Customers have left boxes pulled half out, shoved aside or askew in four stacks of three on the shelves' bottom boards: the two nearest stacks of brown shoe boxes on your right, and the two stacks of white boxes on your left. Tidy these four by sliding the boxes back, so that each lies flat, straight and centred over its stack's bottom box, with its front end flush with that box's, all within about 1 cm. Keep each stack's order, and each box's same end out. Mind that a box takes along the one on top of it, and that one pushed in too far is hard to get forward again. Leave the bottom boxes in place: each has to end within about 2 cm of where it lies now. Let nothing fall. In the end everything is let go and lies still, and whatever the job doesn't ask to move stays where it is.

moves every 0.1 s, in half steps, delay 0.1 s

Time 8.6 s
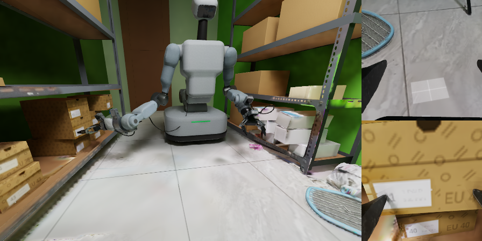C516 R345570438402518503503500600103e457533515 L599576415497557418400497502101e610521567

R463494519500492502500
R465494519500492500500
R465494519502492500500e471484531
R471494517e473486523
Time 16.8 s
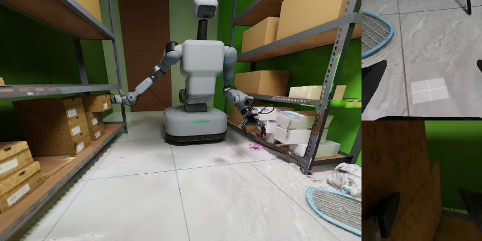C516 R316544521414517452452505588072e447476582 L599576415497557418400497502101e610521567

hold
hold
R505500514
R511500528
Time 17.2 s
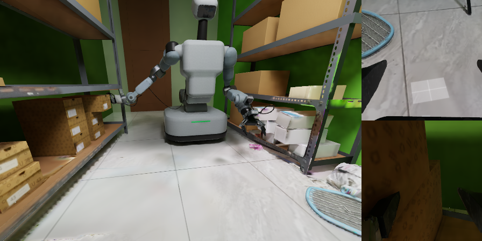C516 R316544520414517451452505587072e448475582 L599576415497557418400497502101e610521567

R553500538502500498500
R589502539504502494500
R611504532504502492500
R615502522502500494500
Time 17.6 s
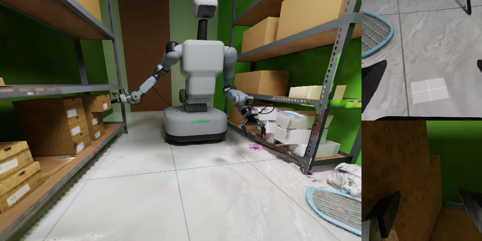C516 R331544525415519451451505587072e458470587 L599576415497557418400497502101e610521567

R615502524502500494500
R613504528504502492500
R593502526504502494500e543442516
R575500521e514438509
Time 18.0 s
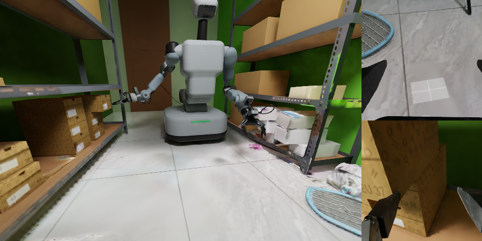C516 R352544528416523451451506587072e469462592 L599576415497557418400497502101e610521567

R545502472506516492530
R523502423513532486530
R519486371506530496522
R519484373500530504506e421566473
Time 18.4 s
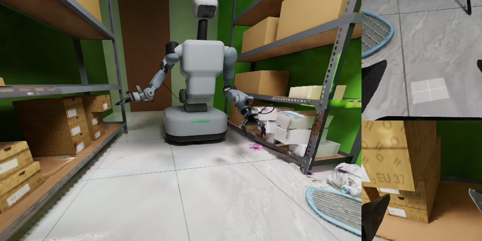C516 R357543518409529469467500594101e466460591 L599576415497557418400497502101e610521567

R516496405494526512500e427584467
R515500431493516520500
R509512464498514512500
R505514474500512502500e471546475
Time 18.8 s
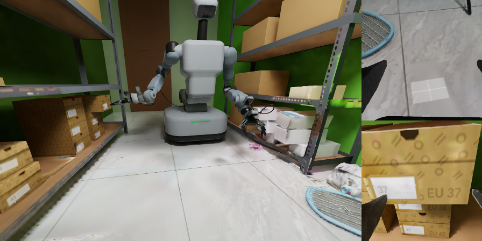C516 R359541503404518480479500598101e457472587 L599576415497557418400497502101e610521567

R500506488502508500500e473514485
R502504496
R502506508
R502506510
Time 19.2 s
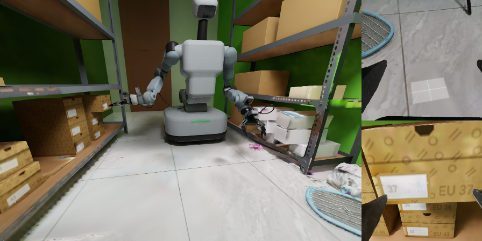C516 R360541499403517483483500599101e454478584 L599576415497557418400497502101e610521567

R502506510
R502506510
R500504508
R500504508
R500504506
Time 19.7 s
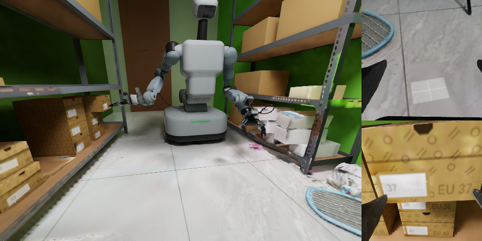C516 R360542500403518484484500599101e454478584 L599576415497557418400497502101e610521567

R500502504
hold
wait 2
R478500493500504500500
R457500484498508500500
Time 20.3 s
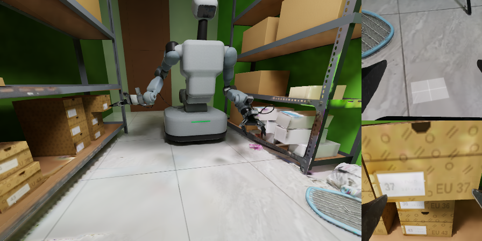C516 R359543501403519486485499599101e453479583 L599576415497557418400497502101e610521567

R451494478
R459496484
R462498491500502502500e469502485
R460496488e469506483
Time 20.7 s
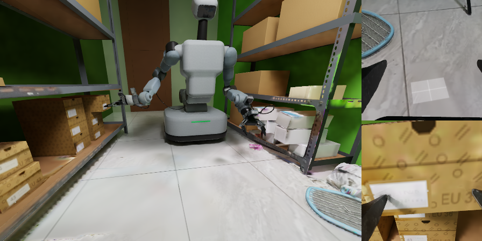C516 R351542498402518488488500599101e449481580 L599576415497557418400497502101e610521567

R458496486500502502500
R458496488
R460496488500502500500
R460494488500504500500
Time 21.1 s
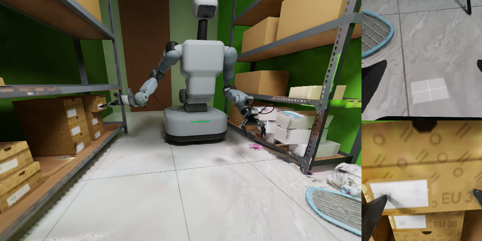C516 R343543497402518490490499599101e443482577 L599576415497557418400497502101e610521567

R460494486
R460494486
R462496491500502502500e493520484
R464496491e493522484
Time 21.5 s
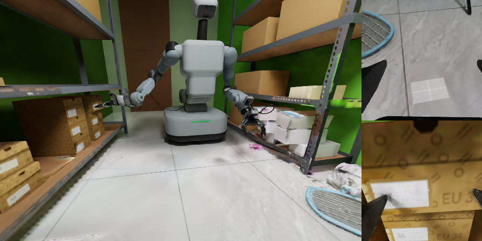C516 R336543495402518492491499600101e440484574 L599576415497557418400497502101e610521567

R474496491
R480496493498502502500
R488496494
R494496496
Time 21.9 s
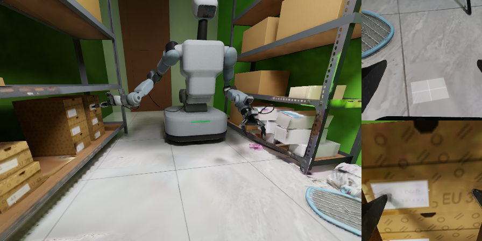C516 R333542494402518493493500600101e439486573 L599576415497557418400497502101e610521567

R496496496
R496496496
R496496496
R498496496
R498496496
R498496498
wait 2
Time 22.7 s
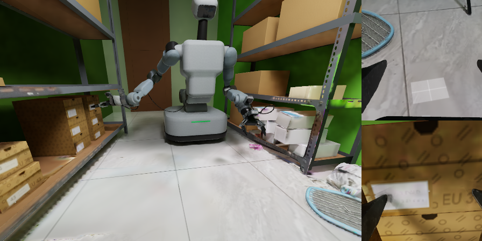C516 R332542494402517493493500600101e439487572 L599576415497557418400497502101e610521567

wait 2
R524500501
R548500502
R585512481
R608516460
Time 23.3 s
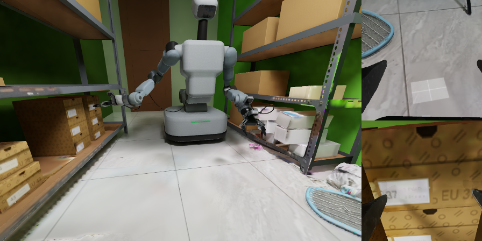C516 R340541494401516494494499600101e442489573 L599576415497557418400497502101e610521567

R618520440498498498500
R618520440
R618522442498500498500e559574478
R618522442e573580475
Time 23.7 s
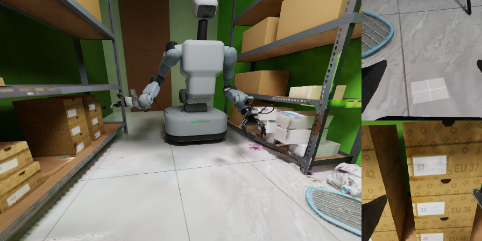C516 R359543484401514493493499600101e446496571 L599576415497557418400497502101e610521567

R604522452498500498500
R590516455
R565514470e549542480
R547510478e549534486
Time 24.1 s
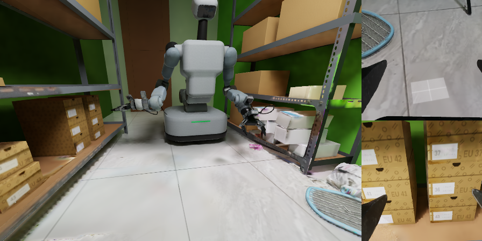C516 R379545474401514493493499600101e457508566 L599576415497557418400497502101e610521567

R524508491
R510504496
R504502500
R504504502
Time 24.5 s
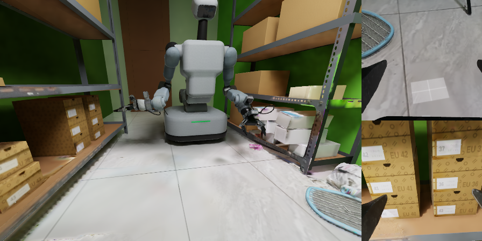C516 R382546473401515493493500600101e462511565 L599576415497557418400497502101e610521567

R504504502
R504502502
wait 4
L487504473502498492500
L476508447507496482500
L459506430507498482500
L470502451504500488500e508526438
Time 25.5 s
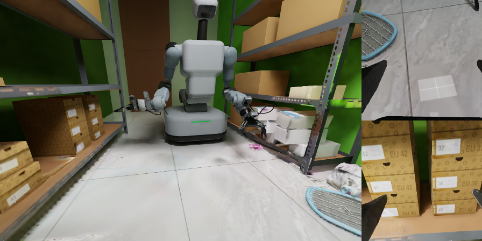C516 R382546473401515493493500600101e462511565 L597577409504560420400505500101e608526560

L474506453505498486500e513524432
L474510443509498480500
L457508430509500480500
L472502451505500486500
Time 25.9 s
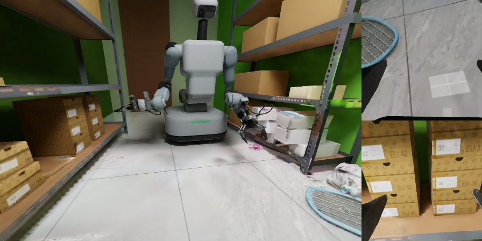C516 R382546473401515493493500600101e462511565 L592579399513563424401517498101e609531544

L476504453507502482500e605482374
L474508443511500476500
L471498429509504472500
L465500429511506472500
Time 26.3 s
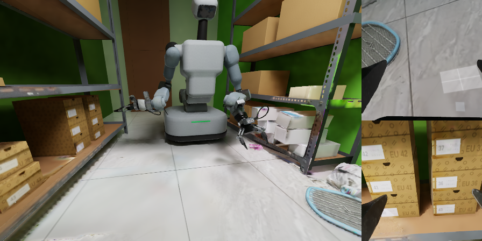C516 R382546473401515493493500600101e462511565 L587580389522566428404529498101e622529518

L473502429515504469500
L484496441509504474500e505448360
L484490445511506474500
L486500451519506469500
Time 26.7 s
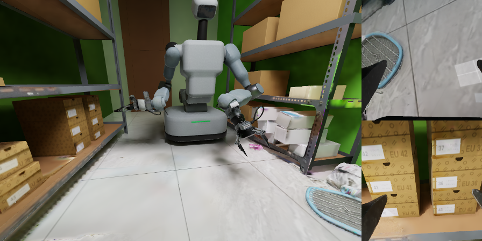C516 R382546473401515493493500600101e462511565 L582581378532569435411544503101e625518486

L486482445519512467500e480386339
L502478456521514467500e482368353
L521470477523516469500
L522464493523518473500
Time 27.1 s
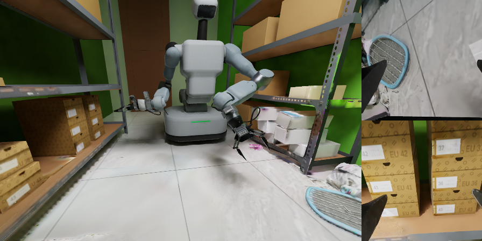C516 R382546473401515493493500600101e462511565 L578581372541573445421558519101e622497459

L531462515525518477500e493340418
L533460529527522481500e489328432
L541456538525522485500
L544460548522520489500
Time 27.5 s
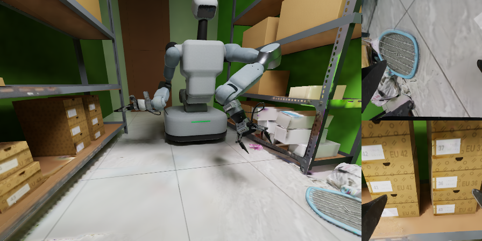C516 R382546473401515493493500600101e462511565 L585574379544578456434562543101e620465444

L532474547520516493500e493388486
L534474547518514495500e490392494
L536472551518514497500
L542470560520514497500
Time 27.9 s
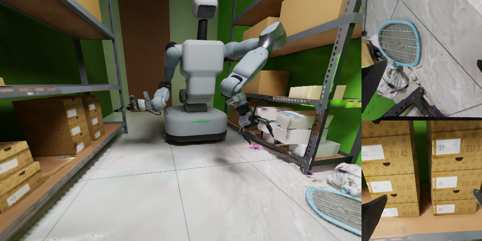C516 R382546473401515493493500600101e462511565 L590571388542583462440556557101e619446441

L527482537512510496500e478424501
L527480537510510496500e484432505
L530478553516512499500
L540474564520512499500
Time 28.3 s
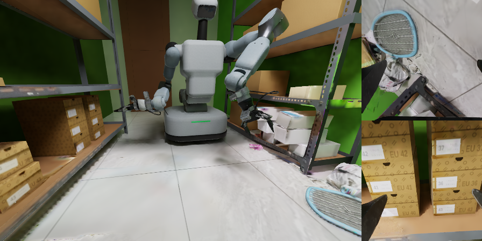C516 R382546473401515493493500600101e462511565 L595567397540586468446550567101e617431443

L526484541514508499500e478438511
L526482541512510498500e478440511
L532478553516512499500
L542476566518512499500
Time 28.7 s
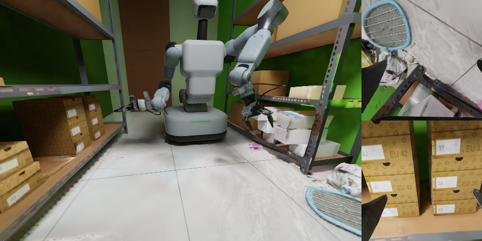C516 R382546473401515493493500600101e462511565 L601562409537590476452541578101e616418446

L526484543512508498500e483454515
L524486545514508499500e471450513
L530480553516512499500
L542476566518512497500
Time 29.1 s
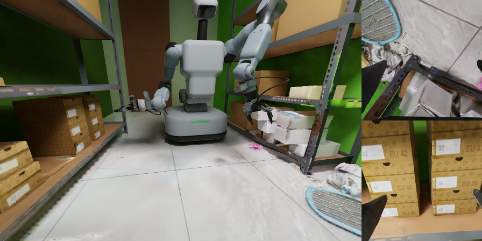C516 R382546473401515493493500600101e462511565 L607559418536592483458532585101e615409450

L526484547514506499500e475460515
L524486545514508499500e458456512
L532480551516514497500
L540478566520512495500
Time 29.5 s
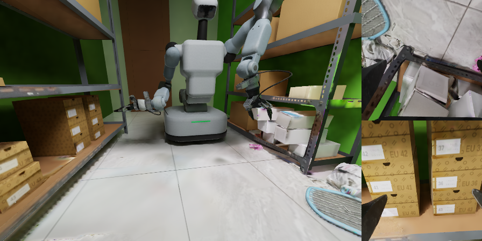C516 R382546473401515493493500600101e462511565 L611557427536593490464524590101e612402453

L522486543514506497500e476472511
L519488535512508496500e464476507
L521486535514510495500
L523488539514508495500
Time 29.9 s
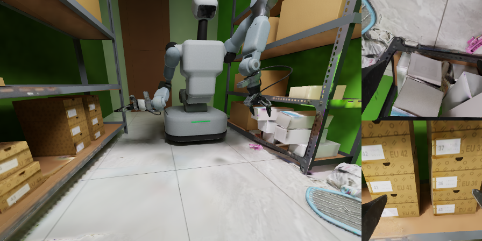C516 R382546473401515493493500600101e462511565 L615554437538593498471514595101e609397456

L517490529510508496500
L513492525508506496500
L507496514504504498500
L506496512506506496500
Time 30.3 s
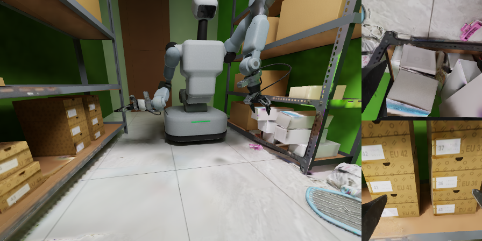C516 R382546473401515493493500600101e462511565 L618552442540592502476508597101e606395457

L505496514508506494500e472498493
L505496514510508492500
L507496514510508492500
L508496512508508492500
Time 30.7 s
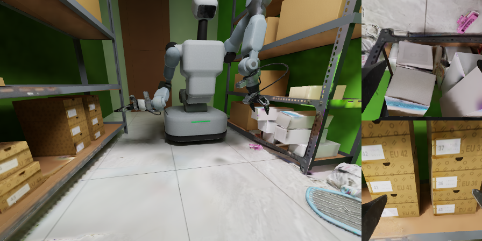C516 R382546473401515493493500600101e462511565 L619551445544590506482502598101e602395456

L506496510506506494500
L504498506
hold
hold
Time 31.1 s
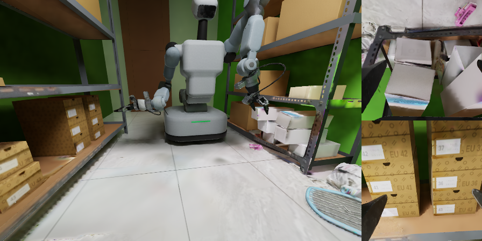C516 R382546473401515493493500600101e462511565 L620551446546588507484500599101e599395455

hold
L505508526500504498471
L508514550500508496471
L513524589504512494478
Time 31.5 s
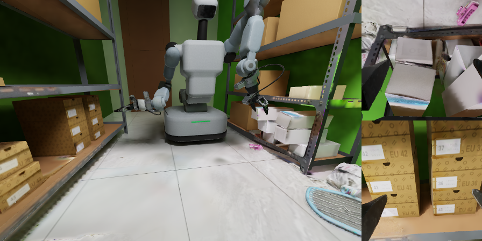C516 R382546473401515493493500600101e462511565 L621552450548588505487502599078e600397454

L516528605504514494494
L516530619504514496500e521550469
L516528619504514496500e521564465
L516530619506514498500
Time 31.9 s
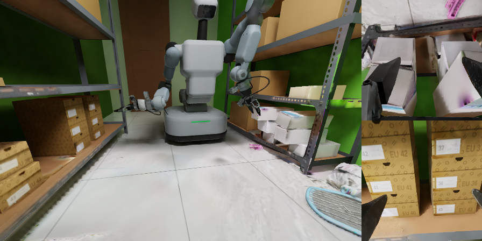C516 R382546473401515493493500600101e462511565 L624557466551586499497503600073e601404449

L516530619506514498500
L514524607504512494500
L512522597506510490500
L505518566504508494500
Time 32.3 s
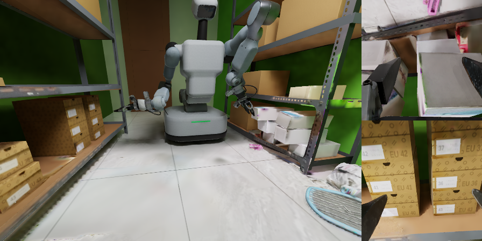C516 R382546473401515493493500600101e462511565 L627562485554584495506502600073e602422441

L504512546504506498500e517568487
L503504524e522534497
L501502514
hold
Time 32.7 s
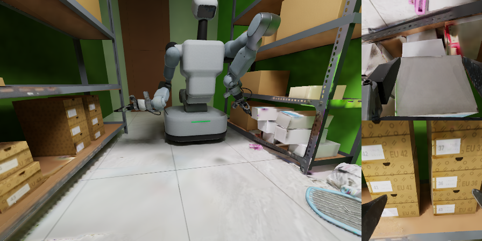C516 R382546473401515493493500600101e462511565 L628564493555583495510500600073e603434438

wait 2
L524500497498500494500
L548500494498502490500
L552500490498496490500
L545500486498490492500
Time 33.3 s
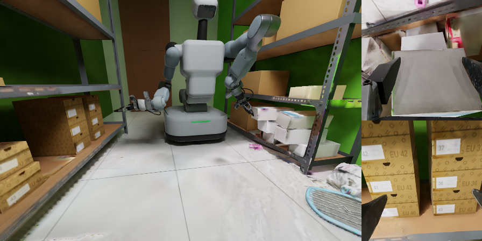C516 R382546473401515493493500600101e462511565 L633564493558581494510500600073e604435438

L537500477498486496500
L537500473498482496500
L541498474498482496500
L539498475498486496500
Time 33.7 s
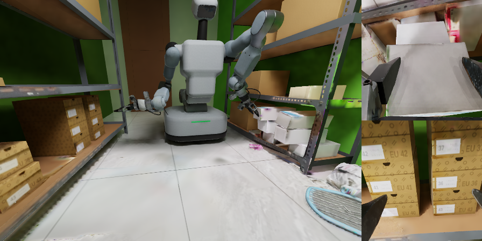C516 R382546473401515493493500600101e462511565 L641564490561579502498499600073e609429440

L543496482498488494500
L543498486498490494500
L540498492498492496500
L538500495498494496500
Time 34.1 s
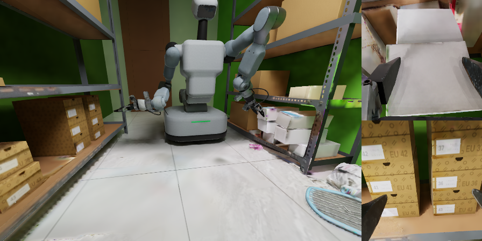C516 R382546473401515493493500600101e462511565 L648564488563578506491499600073e612425442

L530498499
L522498499
L510500500
L506500500
